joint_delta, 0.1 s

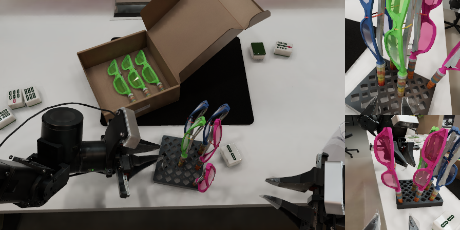R joints -10 83 7 44 -80 -33, 217 -170 105, 32 94 -10, 95 -32 2, 28. L joints -23 106 36 40 50 17, 305 35 64, 19 -92 -34, -96 -25 14, 21. Camera 72 3 603, 51 -1 -86, -1 -100 0

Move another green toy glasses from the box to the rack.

L500434525353418459499
